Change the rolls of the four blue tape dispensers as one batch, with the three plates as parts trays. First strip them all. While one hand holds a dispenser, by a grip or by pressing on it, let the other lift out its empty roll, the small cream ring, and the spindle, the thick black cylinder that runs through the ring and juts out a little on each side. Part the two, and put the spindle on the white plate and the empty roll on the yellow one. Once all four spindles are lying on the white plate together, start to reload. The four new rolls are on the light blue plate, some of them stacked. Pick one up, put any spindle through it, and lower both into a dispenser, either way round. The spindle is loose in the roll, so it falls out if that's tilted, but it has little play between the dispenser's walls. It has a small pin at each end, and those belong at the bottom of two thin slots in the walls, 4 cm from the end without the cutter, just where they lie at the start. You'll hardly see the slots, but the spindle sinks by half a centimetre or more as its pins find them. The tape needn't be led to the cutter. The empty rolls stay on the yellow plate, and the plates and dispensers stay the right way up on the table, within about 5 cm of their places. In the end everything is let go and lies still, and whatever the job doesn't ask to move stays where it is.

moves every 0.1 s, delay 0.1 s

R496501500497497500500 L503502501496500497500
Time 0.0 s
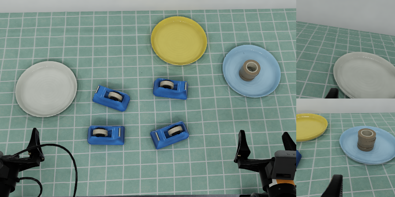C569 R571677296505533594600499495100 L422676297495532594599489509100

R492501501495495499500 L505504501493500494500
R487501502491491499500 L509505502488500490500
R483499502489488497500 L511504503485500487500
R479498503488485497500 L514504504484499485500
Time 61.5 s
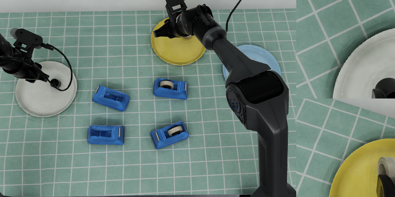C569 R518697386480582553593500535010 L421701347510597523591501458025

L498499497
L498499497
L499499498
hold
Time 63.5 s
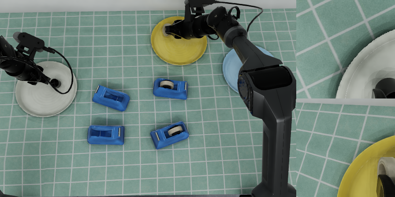C569 R519704388447573543585544531016 L420707348510597522591500458032

R502502496498499501516 L502505498500500500509
R502502496 L502505497
R501502496 L502504498
R501502497 L501503499
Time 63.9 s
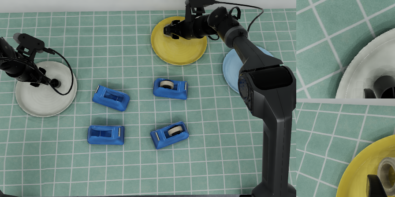C569 R520705388446573543584544530032 L420708347510597522591500458041

R500501498
R502490496 L501489497
R505481493 L501477494501501499500
R505474490503495498500 L515473494502508497500
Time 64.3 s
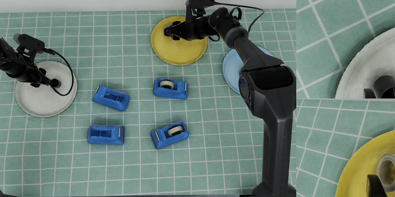C569 R520704386446573541584545530032 L420706347510597524591501458041

R505470488507490495500 L529475494503514495500
R503476490507489494500 L530482495503514495500
R502481484507487492500 L536485495503515495529
R502483478506485491500 L539487495502517495529
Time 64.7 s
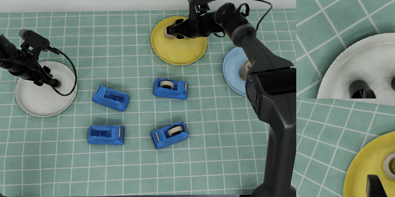C569 R521696382444573540582540541032 L429700346518595525584498446054

R502487480505487492500 L533490495501515495515
R502487478506486491490 L535491496501516495500
R502488475506484490490 L539490498502517494500
R501490478505486492495 L534491499502514495500
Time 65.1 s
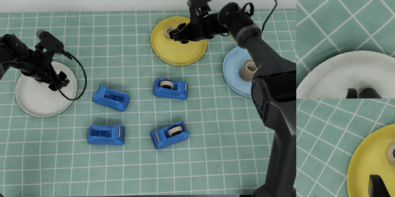C569 R523692375445576535577531555023 L441699345527594522573495432069

R500490476505485492500 L536492499502515494500
R501490473505484491500 L539494498502517494500
R500492478504486492500 L533494499502515494500
R500491476505485492500 L535495498502516494500
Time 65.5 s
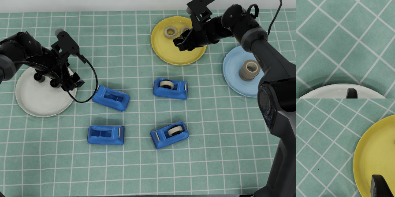C569 R524689367446578530570522568023 L452698344537591519560493420069

R501492473505483492500 L539495498502517493500
R500493477504485493500 L534495498502514494500
R500493476504484493500 L536495497502515493500
R501494473504483492500 L539495497502517493500
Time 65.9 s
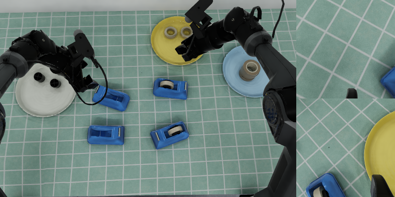C569 R525687360447581525559515579023 L463697344545588515546491412069

R501495477504486493500 L534495498502515494500
R501495476504485493500 L536495497503515493500
R501494474504483492500 L540496497503516492500
R500495477503485493500 L535496498503514493500
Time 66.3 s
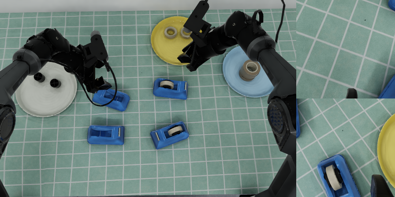C569 R526685352448584519546509588023 L475698343553584509530491405069

R500496476503484493500 L537496497503515492500
R501496474504483493500 L539496497503516491500
R501497477503485494500 L535496497503514492500
R501498477503484494500 L537497496503515491500
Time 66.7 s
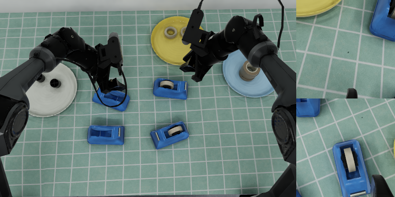C569 R527684344451586513531503595023 L487698343560580503514493401069

R500499477502484494500 L537497496503515491500
R500500478502485494500 L535497496503514491500
R496506488502490496500 L530497496503512492500
R493511496502494498500 L525498496502510494500
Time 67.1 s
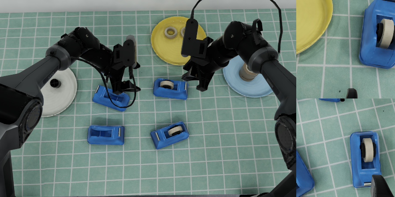C569 R527684338453588507516501599023 L497700342567574497499496400069

R491513501502497499500 L520498497502508495500
R491513504 L517497497501507495500
R491512505 L514497497501506496500
R492510504 L512496498501505496500
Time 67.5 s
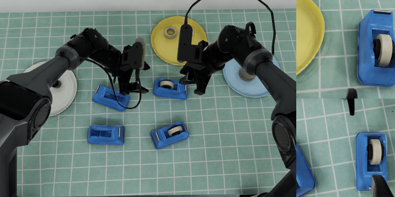C569 R525688338454589506513500599023 L503701342569572494493498400069

R492509504 L511496498500505496500
R492509504501501501500 L511496498500504496500
R492509504 L511496497500504497500
R493508503 L509495497501504497500
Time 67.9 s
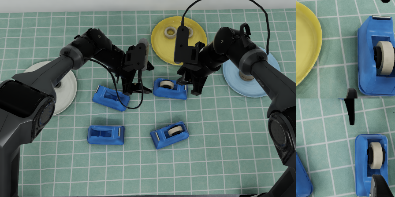C569 R524690339454588506514500599023 L505702342571570492490499401069

R495505502 L507495498500503498500
R496503501 L505494498500502498500
R497502501 L503494498
R497502501 L503494498
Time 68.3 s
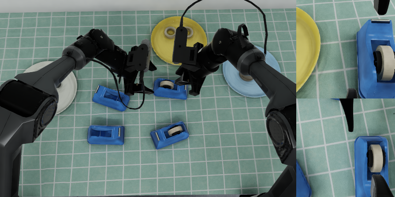C569 R523691339453588506514500599023 L506702342571570492488500401069

R497502501 L503494498
R498502501 L502495498
R499502501 L502496499
L501497500
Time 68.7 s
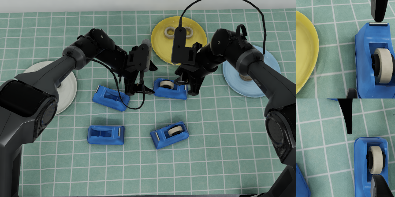C569 R522691339454588507514500599023 L507701341572569490487499401069

L501498500
L500499500
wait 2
R495508500 L506506501
R491516500 L511513501
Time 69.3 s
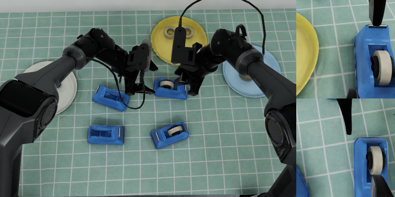C569 R522693339454588507514500599023 L508701341572568490487500401069

R489520501500499500500 L515519501
R489520501 L515522501
R493513501 L510517502
R494510501 L507514503
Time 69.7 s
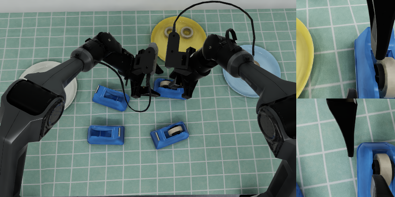C569 R519699339454588506513500599023 L512706340572568489486499401069

R494510502 L506513503
R496507502 L504511503
R498504501 L502508503
L501505503
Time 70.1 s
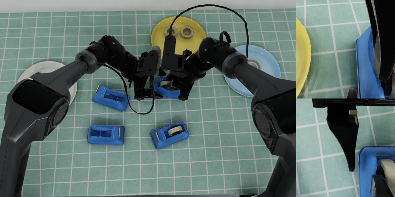C569 R517701339454588506514500599023 L514708340572568489486499401069

R499502501500499500490 L500504503501498501473
R498505500500499500490 L500504503501498501473
R499504501 L500504503501499501486
R499502501 L499504502
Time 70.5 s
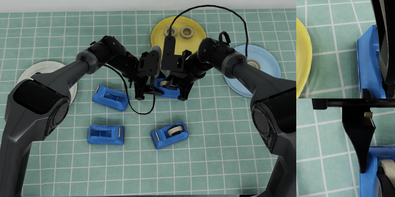C569 R517702339453588506513500599013 L514708340572568490486499401046

R499502500500500500493 L499503502
R499502500500500500493 L499503502
R499502500 L499503501500499500507
R499502500 L499503501
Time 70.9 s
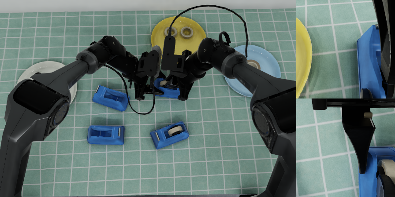C569 R517702340453588506513500599010 L514708340572568490487500401046

R499502500 L499503501
R499499500 L499503501
R498496499 L499502501
R497493499 L500502500
R497492499 L499502500
R498492500 L500502501
R499492503 L500502500
R499493503
R499493502 L499502499
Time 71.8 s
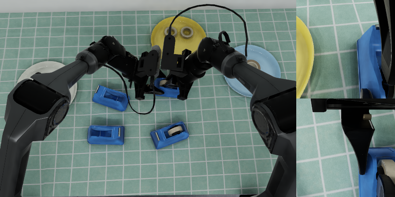C569 R517702340454588507513500599010 L514708341573568491488500401046

R499493501 L499502499
R499493501 L499502499
R500493501
R499493501
R499494501
R500495501
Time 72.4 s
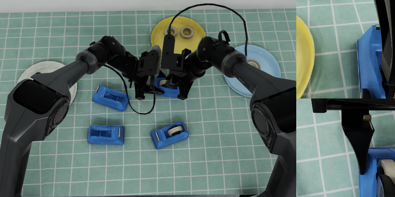C569 R517701340454588506513500599010 L514708341573568491488500401046

R500496501
R501497500
R501497501
R501498501
R501498501
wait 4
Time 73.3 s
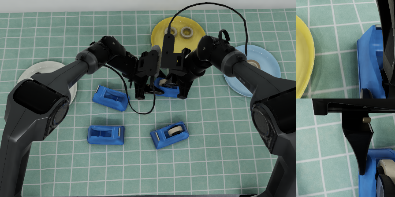C569 R517700340454588506513500599010 L514708341573568491488500401046

R501499502
R502499503
R502499503
R501499503
R501500503
R501500502
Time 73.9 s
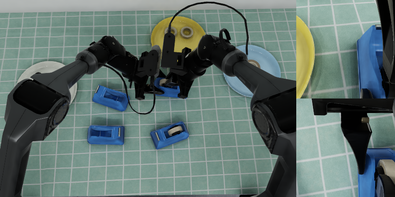C569 R517700340454588505513500599010 L514708341573568491488500401046

R501500502
R501500502
R501501502
R500501502
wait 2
R501499502
R501497502
R501493502
R501492500
R501490498
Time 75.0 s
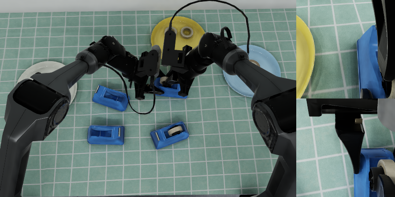C569 R517698342453588507513499599011 L514708341573568491488500401046

R502490498
R502489498498500499490
R503489498497500499490
R503487498493501500490 L500500499500500500526
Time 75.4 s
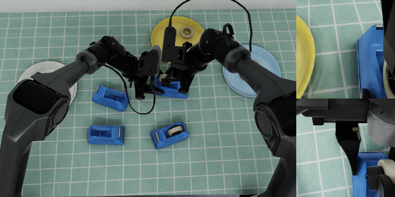C569 R516693342452587506513500599011 L514709341572568491488500401051

R504485497490502500490 L500500499500500500526
R503483494491506500490 L495485501500500499514
R503484492494511500490 L491464504
R503484490496514500490 L488456503504496501500
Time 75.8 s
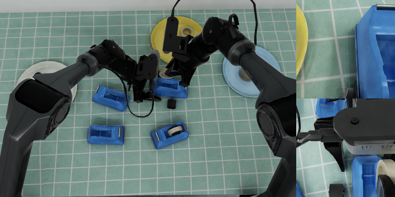C569 R516686343451587504519506598011 L512711340570570490487500401070

R503483488498515501490 L487455502506492505500
R503485485498515501490 L489459501510487508500
R503487484498515500490 L494463498512485509500
R502487485498515500490 L496465494514484508500
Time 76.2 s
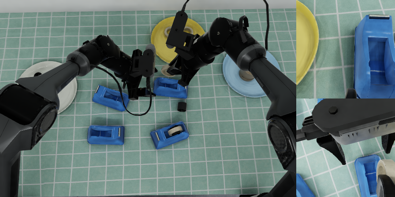C569 R517678340450586512536508593011 L506701339563578504496508400070

R501488484498515500490 L495465493516484506500
R502489483499515501490 L494465491518484503500
R502489483499516501490 L494464491519484500500
R502489484499516500490 L495462489520485496472
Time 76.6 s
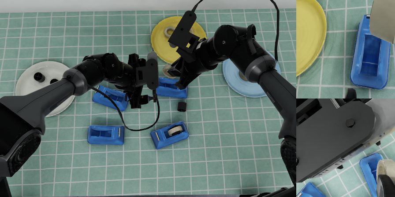C569 R517671335451584521551509586011 L504695334553581526509526404070

R502489484499516500490 L495461488521486492472
R503489484499515500490 L495460486520488487485
R503489484499515500490 L495459486520489483500
R503489484499516500490 L496459486518492480500
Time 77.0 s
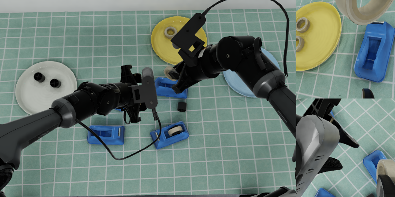C569 R517665331454584529565509575011 L501687328554569549521545413043

R503489485500516500490 L496459485516493477500
R503488487500516500490 L497459484512497474500
R503487489500516500490 L498460483510499472500
R503494493499511499490 L499460483507502471500
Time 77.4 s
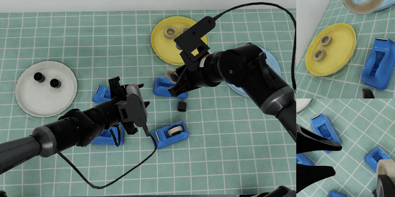C569 R517658327458582538577510562011 L499679321564548560535551422043

R503500496499505498490 L498461484505502471500
R502504497 L498461485502503471500
R501504498 L497462485501504472500
R501504498 L498462486499505472500
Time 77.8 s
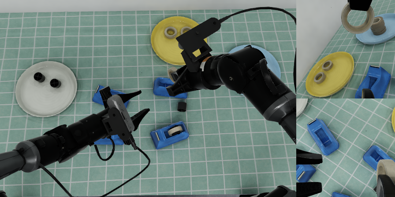C569 R517657326461583540581510558011 L498672315577528557543543421043

R501504498 L499463486497507473500
R501504498 L506469498498504480500
R501503498 L511476508500501488500
R501503499 L513482516501498493500
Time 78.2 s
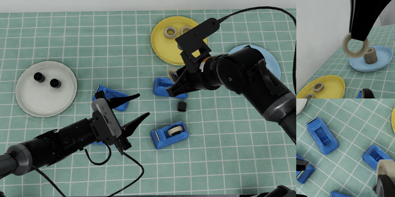C569 R517658326461583540580509559011 L499666311584514552546533417043

R501503499 L513483517501497495500
R500502499 L512483516501497495500
R500502499 L510484514501497495500
L508486514501497496500
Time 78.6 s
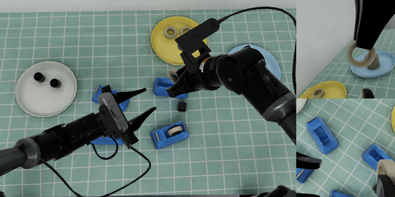C569 R517658326462583540580509559011 L503665315584512553547532418043

L508487513501497497500
L508486513501496497500
L507486512501497497500
L504486511501497496500
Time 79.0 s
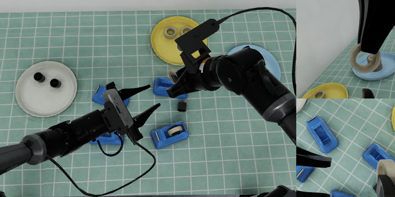C569 R517658326462583540580509559011 L506665317584512553548532418043

L503487509501497496500
L502487508501497496500
L501485507501498496500
L501485507501498496500
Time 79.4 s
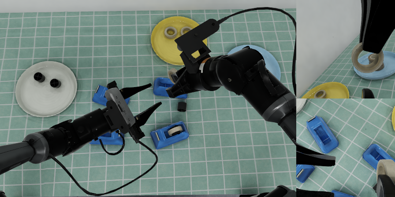C569 R517658326462583540580509559011 L506665317583512554548532419043

L501485507501498496500
L501487505501498497500
L500491504
L499494502
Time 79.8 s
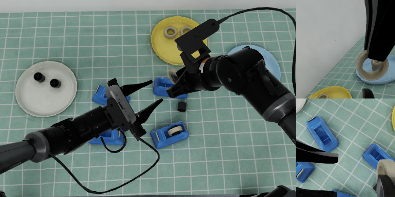C569 R517658326462583540580509559011 L506663319583510555550532420043

L499497501
hold
hold
hold
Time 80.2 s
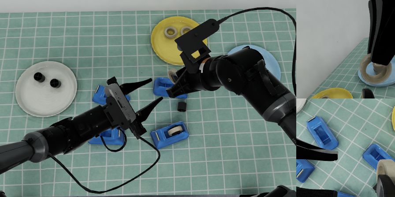C569 R517658326462583540580509559011 L506662319583509556550532420043

hold
R505503506500501500490 L500503499495499501500
R509505511500502500490 L501506498491498502500
R512510522501504500490 L504511498484496503500
R514514531502505500490 L508515498480495504500
R513518537502505500490 L510517499477494505500
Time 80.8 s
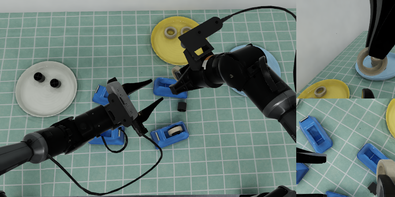C569 R522662331465584541583507555011 L507665319579522557554519418043

R512519540503506500490 L510518499476493506500
R507511530503504501490 L507513499484495504500
R507509531504504501490 L507514499484495504500
R507511536504504501490 L508516499482494505500
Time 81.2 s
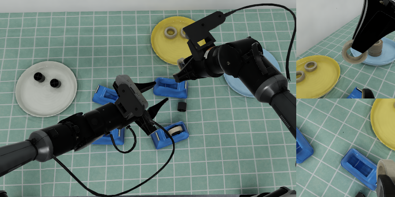C569 R524668339468585542585506552011 L509667319575535557558507419043

R505508530504504501490 L507514499485496504500
R506510531504504501490 L507517499484495505500
R507512535504505501490 L509518499482493505500
R506508530504504501490 L508515498487495505500
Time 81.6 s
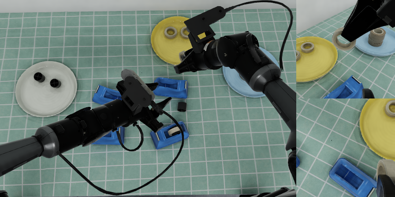C569 R527673348470584545587505548011 L512671320569548555564494424043

R507511531504504501490 L507516498485494505500
R507514535504505500490 L508517498483493506500
R506510529504504501490 L507514498487495505500
R507512531504504501490 L507515498486493505500
